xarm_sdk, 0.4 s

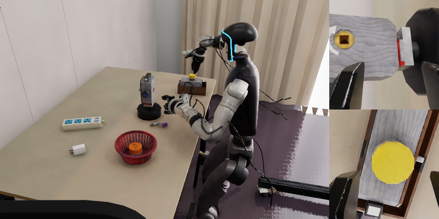R 297 -310 140, 23 12 -97, 45 -89 0, 53. L 340 41 108, 79 -57 -21, -25 1 -97, 44. Camera -97 1120 756, 32 -80 -51, -93 -37 0
right.set_servo_cartesian([296.8, -309.9, 140.3, -179.8, -14.9, 26.6])
right.set_gripper_position(555)
left.set_servo_cartesian([340.0, 40.6, 107.6, -102.0, -7.8, -124.2])
left.set_gripper_position(461)

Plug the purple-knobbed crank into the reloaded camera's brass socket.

right.set_servo_cartesian([296.8, -310.0, 140.3, -179.8, -14.9, 26.5])
right.set_gripper_position(562)
left.set_servo_cartesian([345.1, 53.5, 114.5, -119.6, 0.4, -118.6])
left.set_gripper_position(460)
